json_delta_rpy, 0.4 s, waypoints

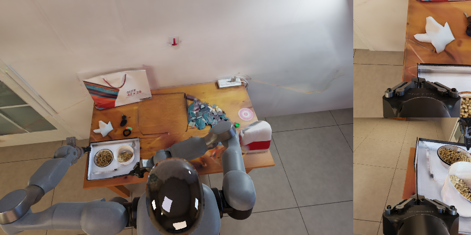R 266 272 54, 1 75 -66, 99 7 9, 3. L 468 525 53, 48 -3 -88, 2 -100 5, 3. Camera -86 -8 1303, 49 -3 -87, -11 -99 -3

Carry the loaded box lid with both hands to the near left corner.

{"right": {"position": {"x": 2.2, "y": 1.8, "z": -18.0}, "rotation": {"roll": 0.3, "pitch": -0.1, "yaw": 0.1}, "grip": 0.00}, "left": {"position": {"x": 2.4, "y": 3.8, "z": -18.0}, "rotation": {"roll": 0.2, "pitch": -0.3, "yaw": 0.1}, "grip": 0.00}}
